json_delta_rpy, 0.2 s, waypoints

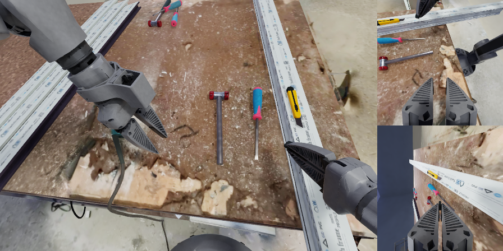R 534 -160 104, 74 36 -56, -53 -21 -82, 6. L 512 180 133, -13 -32 -94, -97 23 6, 41. Camera 327 24 537, 50 17 -85, 13 -98 -12

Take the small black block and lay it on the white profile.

{"right": {"position": {"x": 5.7, "y": -24.0, "z": -1.1}, "rotation": {"roll": -0.2, "pitch": 0.2, "yaw": -1.3}, "grip": 0.01}, "left": {"position": {"x": 0.1, "y": -0.5, "z": -0.5}, "rotation": {"roll": 0.2, "pitch": -0.7, "yaw": -0.1}, "grip": 0.35}}
